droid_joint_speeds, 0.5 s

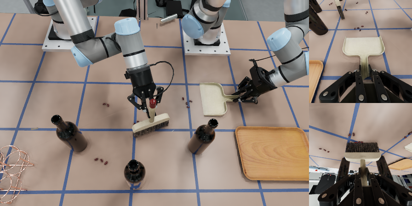R joints 120 -63 116 -189 -96 184, 546 64 146, 65 27 -71, -38 93 0, 20. L joints -42 -106 -127 -64 67 143, 397 458 22, 0 -56 -83, -100 0 -1, 27. Camera 872 47 801, -49 4 -87, 1 100 4

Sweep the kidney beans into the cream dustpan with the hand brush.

[0.05, -0.07, 0.13, -0.04, -0.09, 0.08, 1.00, 0.00, 0.00, 0.00, -0.01, 0.00, 0.00, 1.00]
